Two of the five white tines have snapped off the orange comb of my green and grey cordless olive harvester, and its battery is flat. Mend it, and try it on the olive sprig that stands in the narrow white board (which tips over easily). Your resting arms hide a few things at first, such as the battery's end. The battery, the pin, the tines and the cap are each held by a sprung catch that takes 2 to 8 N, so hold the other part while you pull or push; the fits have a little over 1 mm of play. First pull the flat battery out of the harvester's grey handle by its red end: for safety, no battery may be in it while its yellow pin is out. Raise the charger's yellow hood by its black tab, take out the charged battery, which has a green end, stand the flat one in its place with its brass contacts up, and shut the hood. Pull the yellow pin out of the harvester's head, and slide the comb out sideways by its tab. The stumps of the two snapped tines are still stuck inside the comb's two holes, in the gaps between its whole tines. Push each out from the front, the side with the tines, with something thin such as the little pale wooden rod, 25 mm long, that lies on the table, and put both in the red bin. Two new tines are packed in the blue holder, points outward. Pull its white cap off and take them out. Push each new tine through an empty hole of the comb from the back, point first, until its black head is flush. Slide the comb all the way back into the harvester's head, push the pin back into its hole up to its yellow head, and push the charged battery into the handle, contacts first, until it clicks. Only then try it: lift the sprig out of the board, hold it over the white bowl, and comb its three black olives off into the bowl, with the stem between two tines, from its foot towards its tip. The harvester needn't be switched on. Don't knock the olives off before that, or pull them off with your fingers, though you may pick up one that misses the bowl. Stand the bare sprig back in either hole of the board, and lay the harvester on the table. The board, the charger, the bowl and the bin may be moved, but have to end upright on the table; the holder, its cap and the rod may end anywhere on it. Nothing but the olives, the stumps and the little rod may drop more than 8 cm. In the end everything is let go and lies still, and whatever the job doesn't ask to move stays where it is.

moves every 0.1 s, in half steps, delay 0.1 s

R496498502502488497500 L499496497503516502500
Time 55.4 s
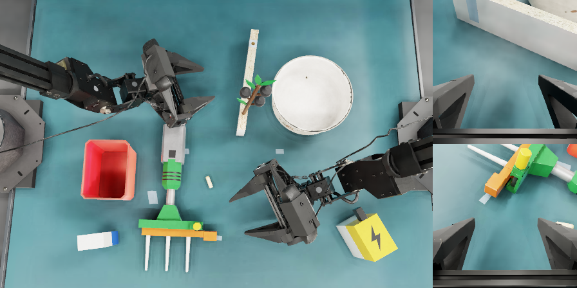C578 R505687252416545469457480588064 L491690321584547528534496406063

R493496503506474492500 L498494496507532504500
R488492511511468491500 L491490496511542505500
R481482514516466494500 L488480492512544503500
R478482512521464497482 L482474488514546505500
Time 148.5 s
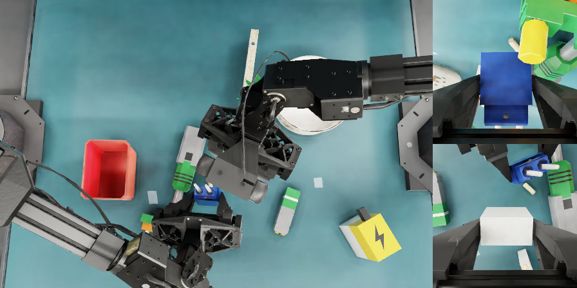C578 R504666270481592465412500548045 L488681261517574565402518505046

R519566472503514502490 L431460466491478477490
R519578472502512497490 L428462468490476476490
R518570476502508497490 L442468475492480480490
R517578478502508494490 L440474479492478480490
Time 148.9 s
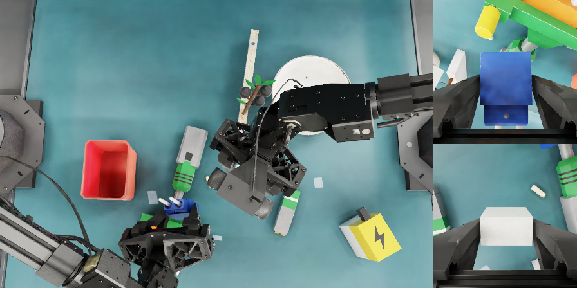C578 R507675266476591468417498555045 L477676255519575564405531492046

R516590480503508492490 L436476481491472477490
R517576485502506489490 L453480488493480481490
R514558490503502492490 L455486489493480481490
R511546495502500494490 L451490491492472476490
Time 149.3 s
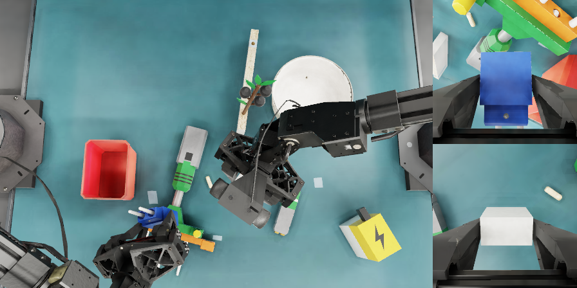C578 R508684264476592469419499559045 L468674252519575564412541478046

R509548494 L447492489492468473490
R510550492502498494490 L449494490492468473490
R511540495502498494490 L455498491493468471490
R511530495 L462502496493466471490
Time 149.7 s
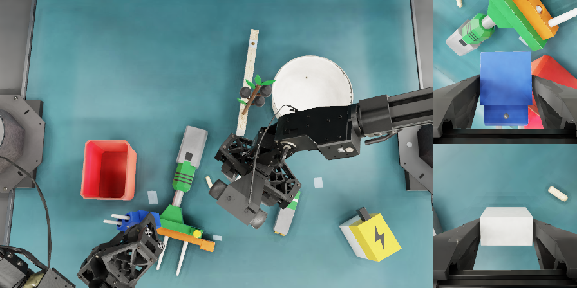C578 R508688264476592469420499560045 L459674250519574564427554459046

R511522495 L467504495493468471490
R511524495501496496490 L471502493491470470490
R512522493501496496490 L476502493491472467490
R509522497 L478500490491472467490
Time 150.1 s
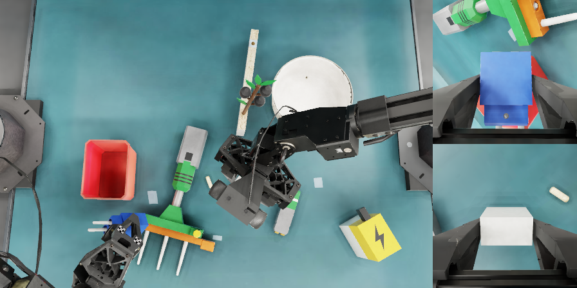C578 R508689264476592469420500560045 L454676248521574565448564444046

R509516497 L481498489489474466490
R504508498 L483496489487476465490
R504506498 L485494487487476465490
L486494485485478466490
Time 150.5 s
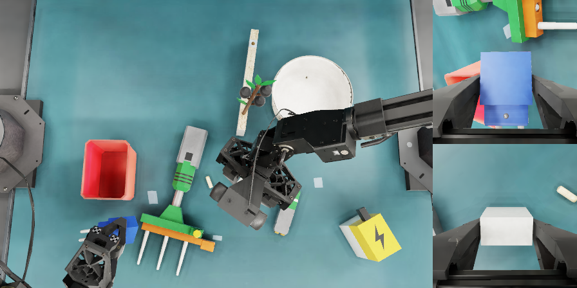C578 R509691264478593469419501559045 L451676246526573563472568432046

L485492487483478464490
L483492486483480464490
L483494486482480466490
L483496489482478466490
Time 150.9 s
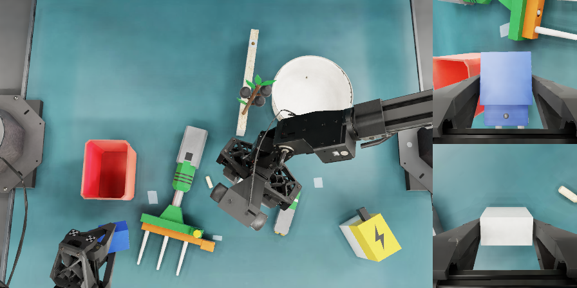C578 R509691264478593469419501559045 L448676242533573559496564423046

L484498492482478466490
L483500493481478468490
L482506495481478468490
L481508497481476468490
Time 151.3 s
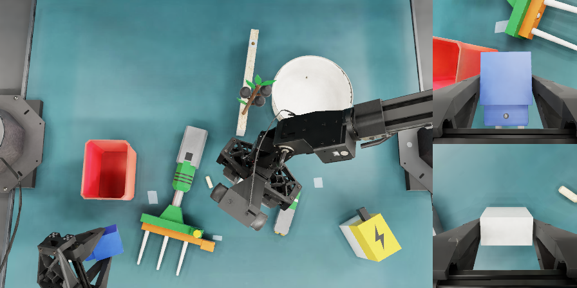C578 R509691264478593469419501559045 L445676240539573556521552417046

L481516499484476470490
L479518498484474470490
L481524499484474470490
L480530501486474471490
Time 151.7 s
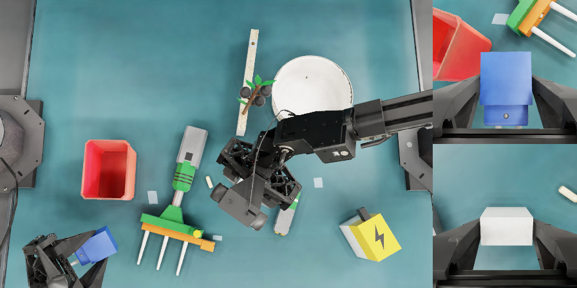C578 R509692264478593469419501559045 L442679239544572553544535417046

L480536501486474474490
L480540501488472475490
L480542501489472473490
L480542501489474473490
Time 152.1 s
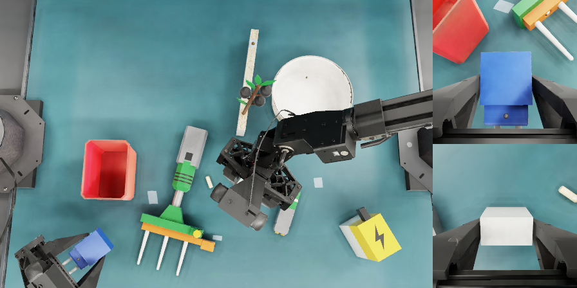C578 R509692264478593469419501559045 L439684238547570554563516424046

L480542501489474473490
L478544500489474473490
L486538503501484481490
L493532507508494488490
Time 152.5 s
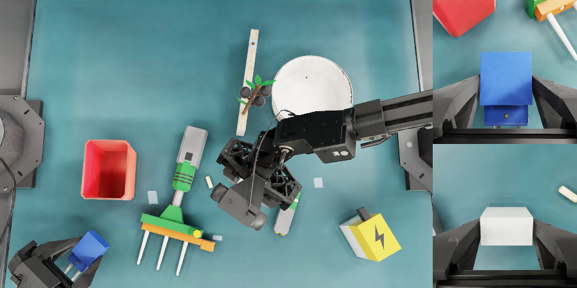C578 R509692264478593469419501559045 L435690237550567555575499434046

L497526508513498492490
L499524504513500492490
L498512503517500490490
L498500499519500486490
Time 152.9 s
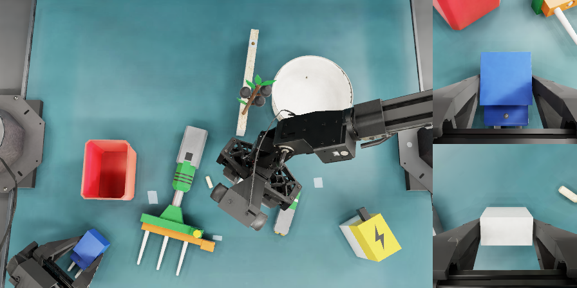C578 R509692264478593469419501559045 L435694237553561559575499434046

L498492499523500484490
L497490498523498484490
L497490498523498484490
L497490498521498483490
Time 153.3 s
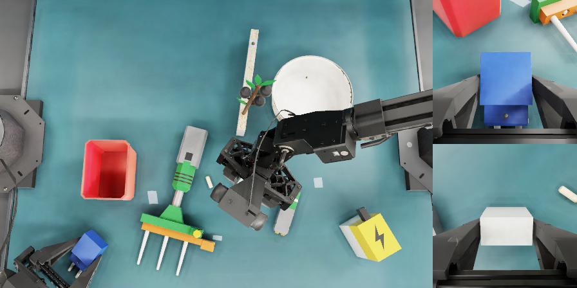C578 R509692264478593469419501559045 L434692237557549566575500434046

L506486509515500488490
L514480519509500494490
L521478526
L524472533
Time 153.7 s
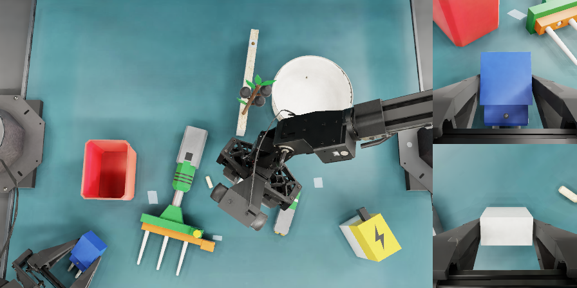C578 R509692264478593469419501559045 L436689238561542567575499433046

L526470537
L526470537
L518478527
L509490518
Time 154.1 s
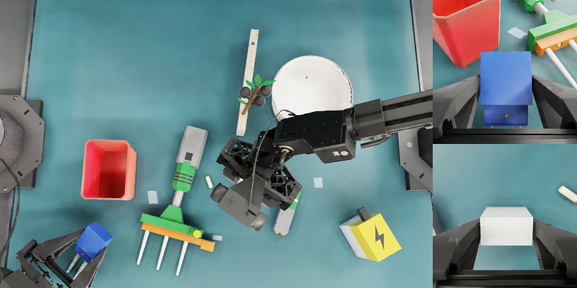C578 R509692264478593469419501559045 L439685242560542568575499434046

L505504513496498507490
L509512516488498514490
L509518518483498518490
L508522520482498519490
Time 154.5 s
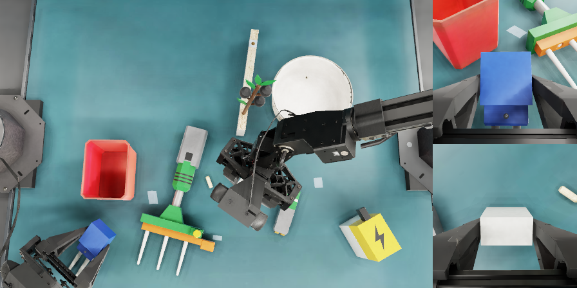C578 R509692264478593469419501559045 L440687243558550564575499433046

L507526519478498522490
L507528519478498522490
L506526516480496518490
L503516514489496512490
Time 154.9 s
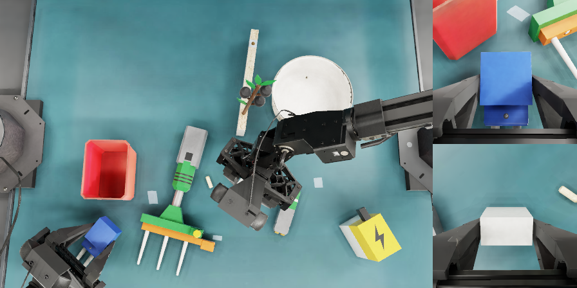C578 R509692264478593469419501559045 L441692244551565556575499433046

L501514513491498510490
L501514513491498510490
L503516514488498514490
L503516514488498514490
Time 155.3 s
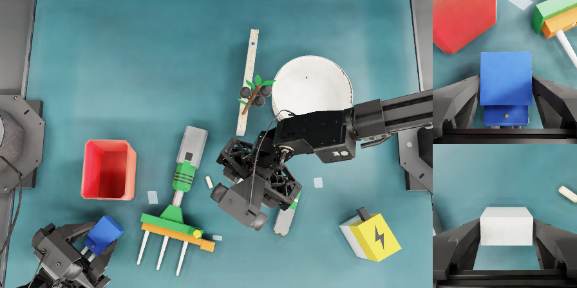C578 R509692264478593469419501559045 L442694244547572551575499433046

L503516514488498514490
L502510511493498507490
L499506512
L500502510
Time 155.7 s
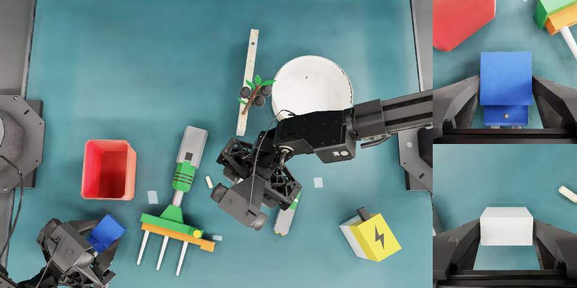C578 R509692264478593469419501559045 L442696244543577547575498433046

L500502510
L500500510
L500500510
L502500508
L500502507
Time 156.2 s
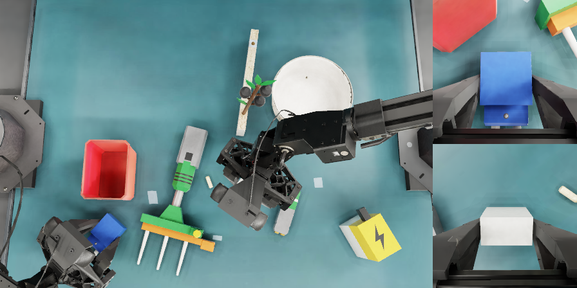C578 R509692264478593469419501559045 L442696245543577547575498434046

L499502504
hold
hold
R499498502502500501518 L499500502502498501519
R500500500502500501518 L499500502502498501519
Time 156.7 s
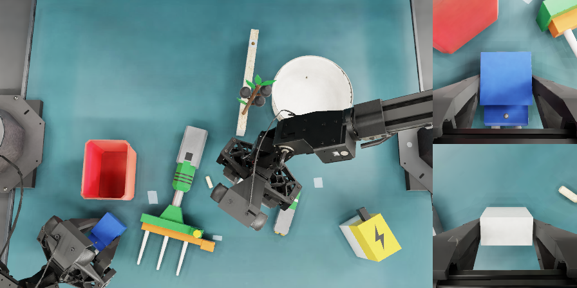C578 R509692264478593469419501559049 L442696246543577547575499434050

R500498500500500500514 L500502500502500501514
hold
hold
hold
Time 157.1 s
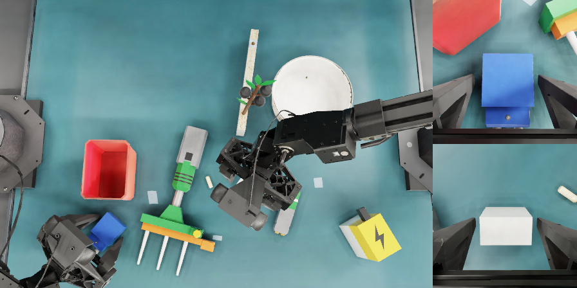C578 R509692264478593470419500559062 L442696246542577548576500434063

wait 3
R506474509 L501470498
R510446517 L499444497
R508444517498512511500 L507440493497516501500
R502456516495524521500 L516450487494532501500
R500474507494532527500 L522462486497542501500
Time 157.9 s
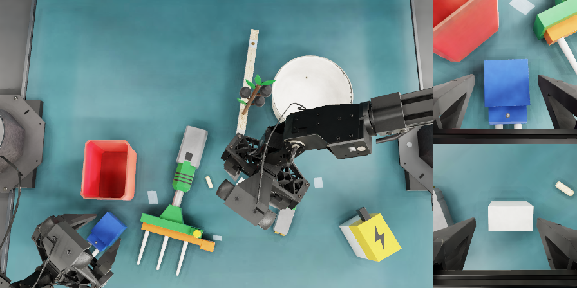C578 R510683265470590469424496565062 L444688245546578543567502425063

R497482501491534528500 L523468491498544499500
R494488491491534528500 L525472495500546500500
R492490483489534527500 L528474497503546499500
R488494482490534525500 L532476500504544498500
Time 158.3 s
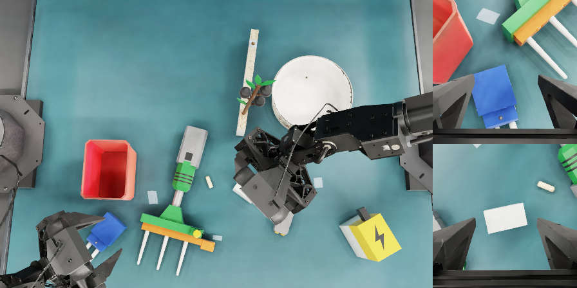C578 R509680264451583472438490577062 L447684243555578531546503411063

R485498483489536524500 L532478500505544496500
R483500482490536525471 L532480500505546496500
R482500483492536523471 L531482501506546494500
R483500482493538522483 L531486504506546494500
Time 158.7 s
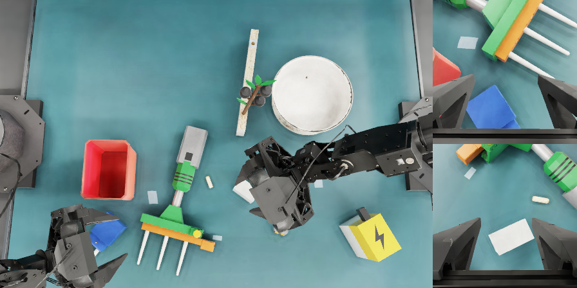C578 R506678260434572479458488590037 L452681243563576518519507402063

R485504480493538522500 L531488504506546494500
R482506476496536524500 L530488506506546494484
R485508473502532523500 L528490505504546493484
R484506467500536522500 L526492508502544494490
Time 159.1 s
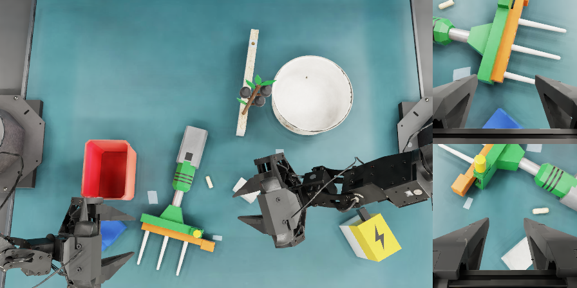C578 R504677255422562492481488598035 L458679243568573503492512401048

R482504466500538522500 L523494508502546494500
R475500462499540523500 L519498508502546497500
R472500459497540522500 L515500510501548498500
R470502463497540522500 L510500509499548502500
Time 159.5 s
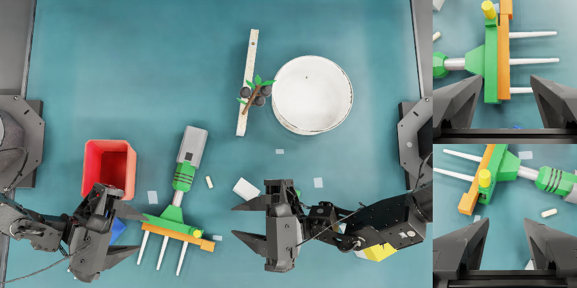C578 R501678249415552511506490599035 L462679245568572485465514408047

R470504465497538522500 L509498508498548503500
R469508472497538522500 L506498506498546506500
R466508475495540521500 L506498506497546508500
R465510481495540521500 L507494507498544511500
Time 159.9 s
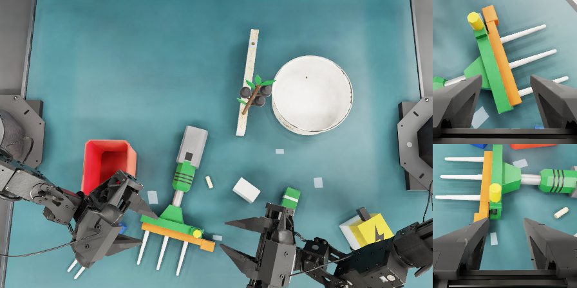C578 R497680244415543530531495595035 L464680247559573467440513421047

R464512485494538523500 L510490509502546511500
R475506490497524515500 L518488510506548509500
R485498494499510509500 L520488509505546511500
R491494496 L523488513508546510500
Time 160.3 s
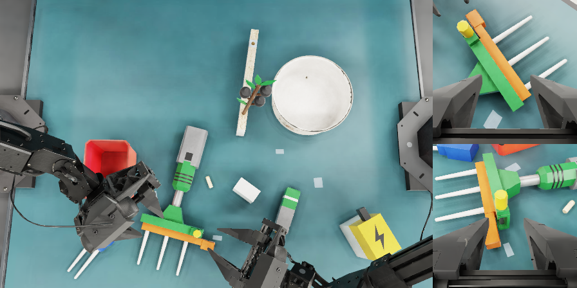C578 R494682243418538543546500589035 L466678249543578454419510442047

R491494496 L526486515508544510500
R491494499 L528488516507544507500
R492494497 L527490518507544507500
R494494498 L525494517507544507500
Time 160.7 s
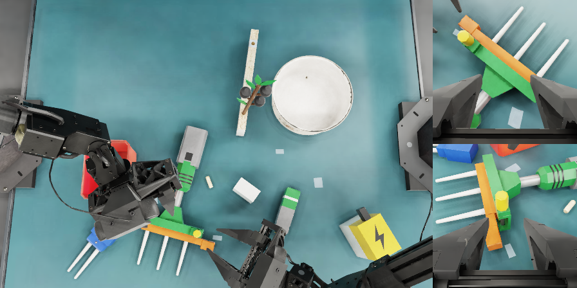C578 R494682243418538543547501588035 L470677253525583449406509468047

R496496499 L524498518507544507500
R497496498 L523506520507544507500
L520514521506542509500
L515524520503542509500
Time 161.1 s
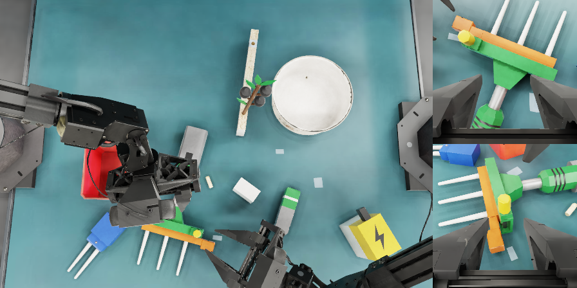C578 R493681242417537543546501589035 L473679257507586450400506496047

L512528518500538510500
L508522513499526509500
L506518509498518506500
L504514505497516505500
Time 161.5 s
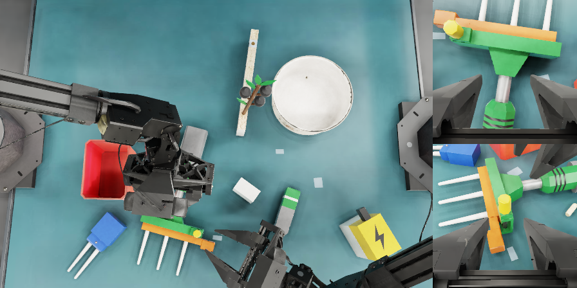C578 R493681242417537543546501589035 L475685260493587451401501515047

L504512505497514505500
L504510505497510505500
L503508502495508504500
L502506501495510504500
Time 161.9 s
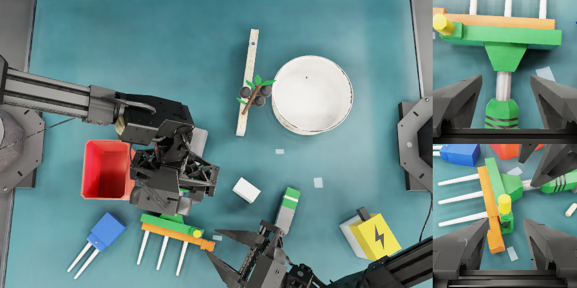C578 R493682242417537543546501589035 L475688261487587452403498524047

L503506502495510504500
L502502501498506503500
L503498499
L501492498
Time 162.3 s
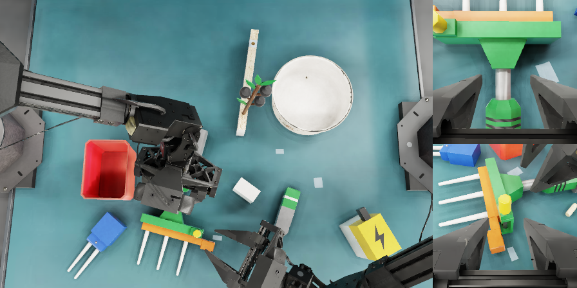C578 R493681242417537543546501589035 L475690262483586452404497528047

L502490497
L501492496
L502490497
L502492497
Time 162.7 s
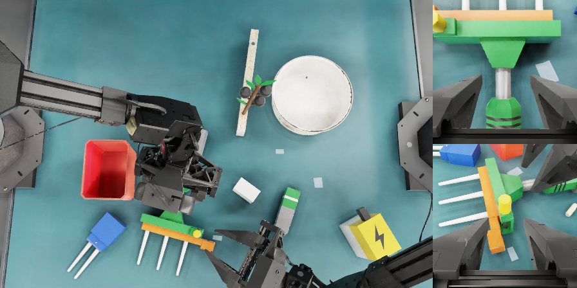C578 R493681242417537543546501589035 L475690262483586452404497528047

L502494497
L501496498
hold
hold
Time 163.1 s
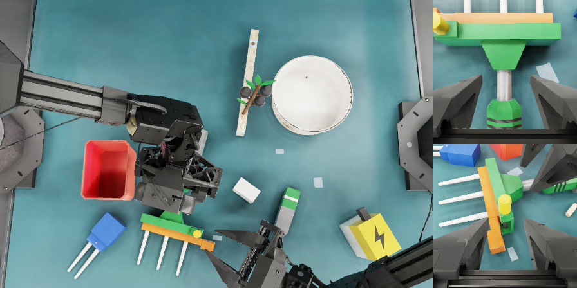C578 R493681242417537543546501589035 L475690261483586451404497528047

hold
R488502507 L503518499498498499500
R478506512502498501500 L502538497497498498500
R467508516 L501540498
R464508521502498501500 L496534499
R470506519 L493524500
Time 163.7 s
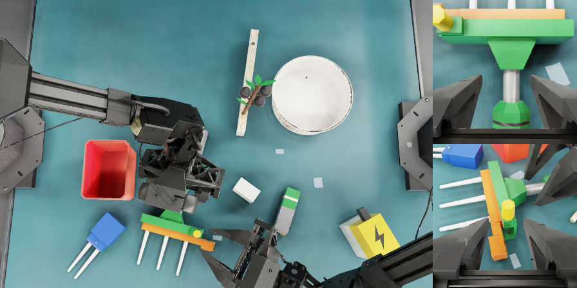C578 R489682244416536542545501589035 L477693261485585450404499527047

R478506514 L490518500
R486506510 L488516499
R489506505 L490512500
R492502504 L490512500
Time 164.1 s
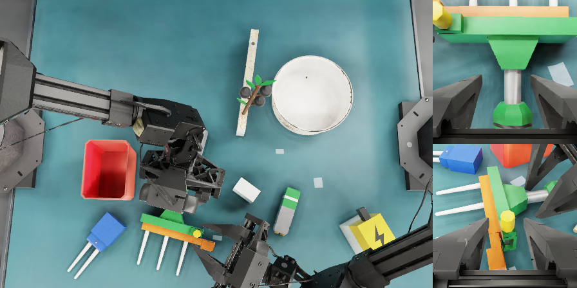C578 R486683245416535541544500590035 L477694261486585450404500527047

R495500504 L490510500
R497502505 L490512500
R497502505 L493508500
R497502505498500499486 L494504501500502500479
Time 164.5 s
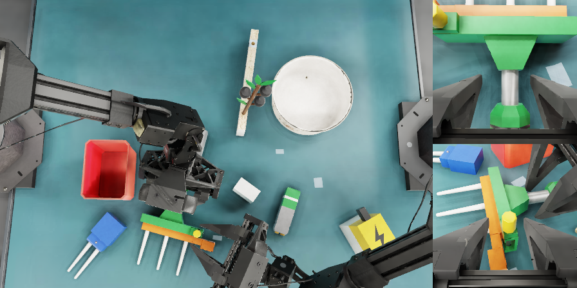C578 R486683245416535541544500590035 L476696261485585450404498527047

R498500506498500499486 L496502502500500500479
R498498503500500500492 L497502501500500500489
R501500503
hold
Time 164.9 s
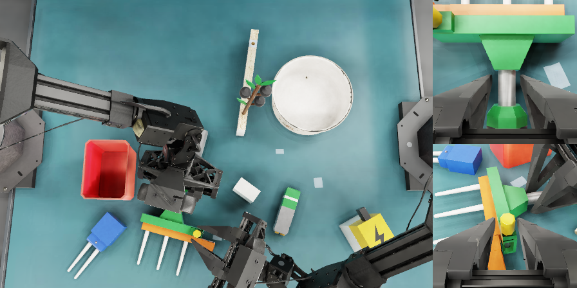C578 R485684246416536541544501590022 L476696261484585450404498527027

hold
R502498501500500500484 L502498501500500500481
R500498500500500500484 L500498500500500500481
R500500500500500500492 L500500500500500500491
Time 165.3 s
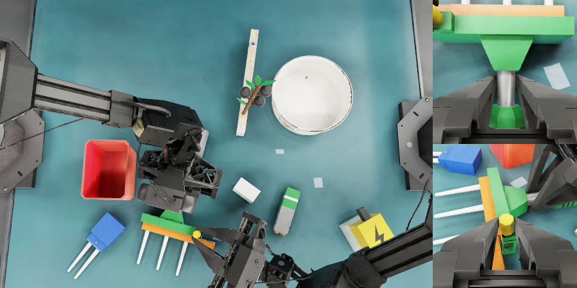C578 R485683246416536541544501590014 L476696261484585449404498527016

R500500500500500500492 L502500501500500500493
R501500498500500500492 L503498502501500498493
L502500501500500500493
R500496500
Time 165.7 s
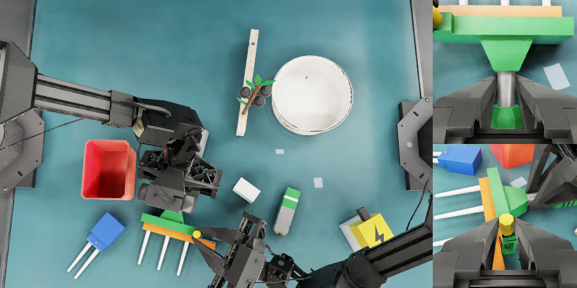C578 R485683246416536541544501590014 L476696261484585449404498527016

R502496501
R502490501
R502486501
R500472500
R501462503
R500444500
R497426498
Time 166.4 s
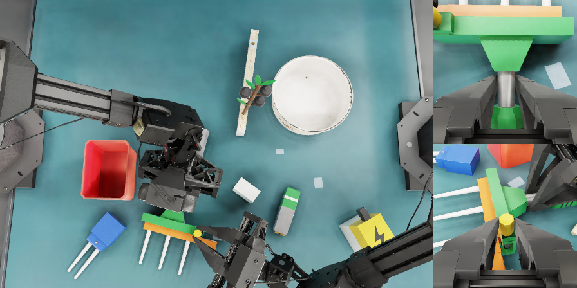C578 R486681246417537542545500589014 L476696261485585449404499527016

R498424499
R498426499
R510444500486492500490
R519468496472482495490
